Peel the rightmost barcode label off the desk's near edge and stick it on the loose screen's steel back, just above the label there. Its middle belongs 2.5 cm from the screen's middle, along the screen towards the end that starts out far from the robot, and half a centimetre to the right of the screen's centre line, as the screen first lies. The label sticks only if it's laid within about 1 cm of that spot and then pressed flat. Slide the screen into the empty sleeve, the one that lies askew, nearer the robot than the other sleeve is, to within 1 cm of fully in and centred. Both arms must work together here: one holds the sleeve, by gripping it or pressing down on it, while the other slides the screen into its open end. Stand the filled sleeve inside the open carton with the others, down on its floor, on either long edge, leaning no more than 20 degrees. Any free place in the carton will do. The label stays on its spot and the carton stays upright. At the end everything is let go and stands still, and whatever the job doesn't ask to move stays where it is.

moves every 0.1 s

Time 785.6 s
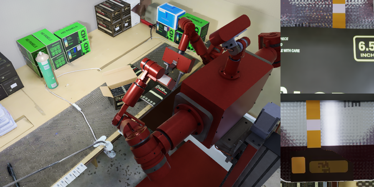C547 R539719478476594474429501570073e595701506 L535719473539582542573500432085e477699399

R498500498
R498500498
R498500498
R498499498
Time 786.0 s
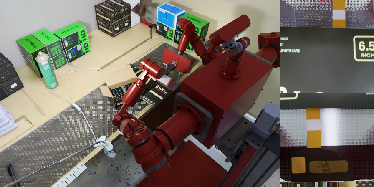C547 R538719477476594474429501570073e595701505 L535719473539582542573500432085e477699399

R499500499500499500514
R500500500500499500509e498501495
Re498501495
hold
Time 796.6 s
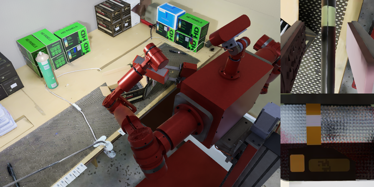C547 R527710492402488516511401494073e670731480 L513705463505593536586514452028e470679406

L500503500500500500473
L500501500500500500473
L500500500500500500489
L500500500500500500493
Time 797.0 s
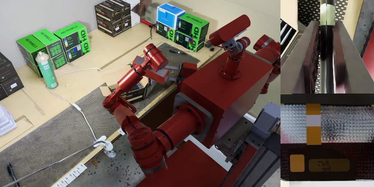C547 R527711492402488516511401494073e670731480 L513705463505593536586514451008e470679406

L500500500501500500494
L500500500500500500493
R500500500500501500516
R500500500500501500516
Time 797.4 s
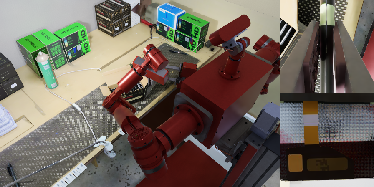C547 R527711493402488516511401494083e670731480 L513706463505593536586514451008e469679406

R500500500500500500511
hold
hold
hold
R502500504
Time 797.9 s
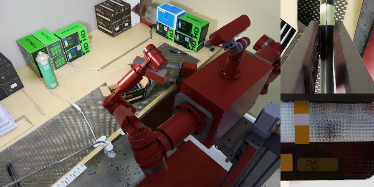C547 R527711493402488516511401494088e670731480 L513706463505593536586514451008e469679406

R505500509
R506500511
R506500510
R506500510
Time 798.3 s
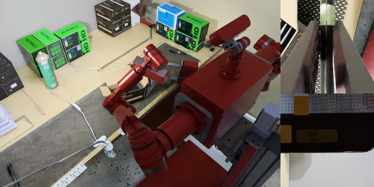C547 R530711497402488516511401494088e673729485 L513706463505593536586514451008e469679406

R506500510
R506500510
R505500510
R504500510
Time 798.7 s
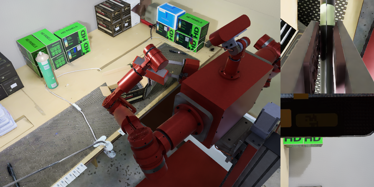C547 R532710501402488516511401494088e675727489 L513706463505593536586514451008e469679406

R504500510
R501501509
R499501509
R499500505500500500460
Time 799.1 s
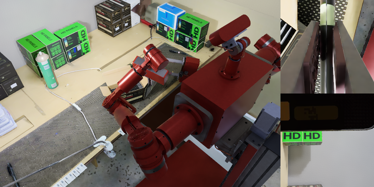C547 R532710505402488516511401494081e676725493 L513706463505593536586514451008e469679406

R500500501500500500460
R500500500500500500468
R500500500500500500469
R500500500500500500469
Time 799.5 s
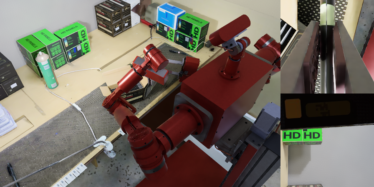C547 R532710505402488516511401494073e676725494 L513706463505593536586514451008e469679406

R498500496
R495500491
R494500490
R494500490
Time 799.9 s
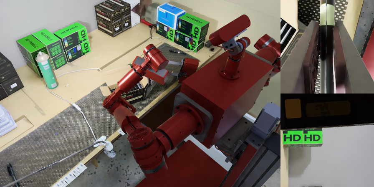C547 R531710502402488516511401494073e674727490 L513706463505593536586514451008e469679406

R494500490
R494500490
R495500490
R494500490
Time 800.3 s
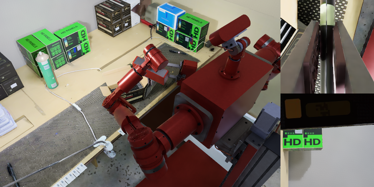C547 R528710497402488516512401494073e671730485 L513706463505593536586514451008e469679406

R494500490
R494499490
R495500490
R495500491
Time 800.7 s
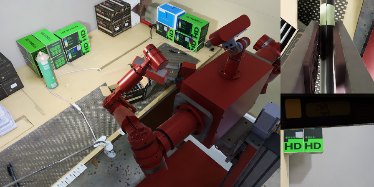C547 R526711493402488516512401495073e668732480 L513706463505593536586514452008e469679406

R495500493
R496500494
R497500495
R497500495
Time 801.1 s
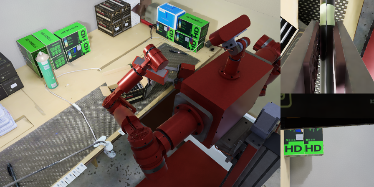C547 R524711491402488517512401495073e667733477 L512706463505593536586514452008e469679406

R499500497
hold
R502500502
R504500504
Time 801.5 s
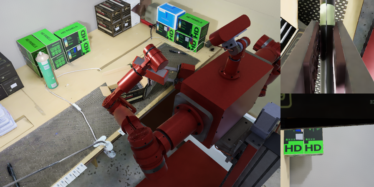C547 R525711491402488517512401495073e667733477 L513706463505593536586514452008e469679406

R505500505
R505500506
R506500506
R506501506
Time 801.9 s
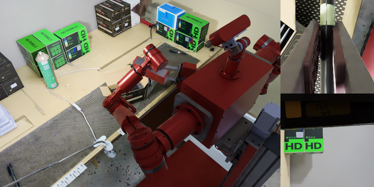C547 R527711493402488516511401495073e670731480 L513706463506593536586514451008e469679406

R508499502 L499494500502502498493
R511495498 L498488501503505496493
R507497498 L498493501502503498493
R507497497 L499493500502502497493
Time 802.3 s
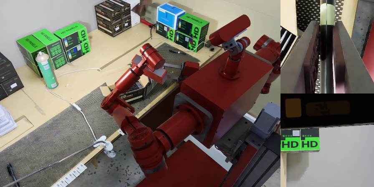C547 R530708493402487516512401494073e673730480 L513703463512592538582512444008e467679405

R511495496 L498488501503503495494
R507498498 L498492501502501497494
R505496498500500500514 L498492501501501497493
R507493496 L497488501502502495493
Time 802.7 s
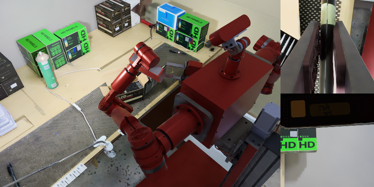C547 R533706491402487516512401494082e675730478 L512699463518590540581510442008e465679404

R505497498500500499496 L496491502502501497493
R502493497500500500492 L500492501502503497494e490495496
R503489495 L500488500503505496493e487494494
R502492497 L499492500502503498493
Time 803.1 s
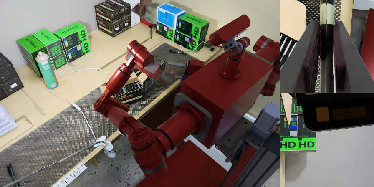C547 R535703490402487516512401494078e676730475 L512695464524587542579508439008e461678402

R502493498500500500506 L499493500502503497493
R503490496500500500506 L499489501502505496493
R502493497e498502486 L499492501501503497493
R502493497500500500505e498502485 L500491500502503497493e490495495
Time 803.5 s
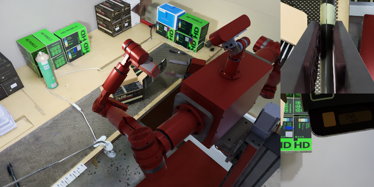C547 R536700489402487516512401493085e676731471 L512691464530585543575506435008e459677400

R503488495499500500505 L499488500503505496493e488495493
R502493496 L499493500502503497493
R501498499499500500506
R501498499500500500506
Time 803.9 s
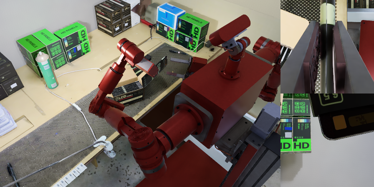C547 R537697487402487516512401494093e675731466 L511688464534583544574506432008e457676399

R501497499
R500498499
R500498499
R501498499
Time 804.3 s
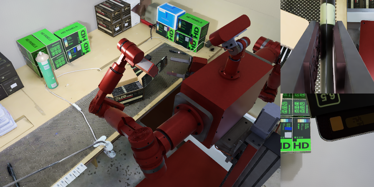C547 R537696487402487516512401494094e675731465 L511688464535583544574505432008e457676399

R501498500
R501498500 Le496496499
R501498499 Le496496499
R500498499
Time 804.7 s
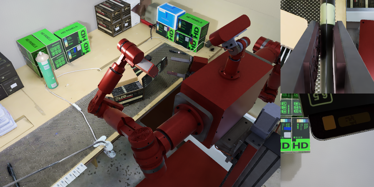C547 R537696487402487516512401494094e675731465 L511689464535583544573505432008e456676398

R500498499e497501491
R501498499e497501490
hold
hold
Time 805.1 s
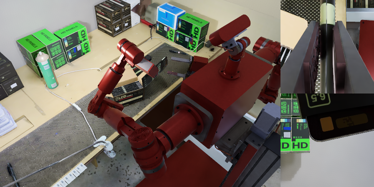C547 R537695487402488516512401494094e674731462 L511689464535583544573505432008e456676398

hold
hold
R502495503503502503478
R504491506507505505478
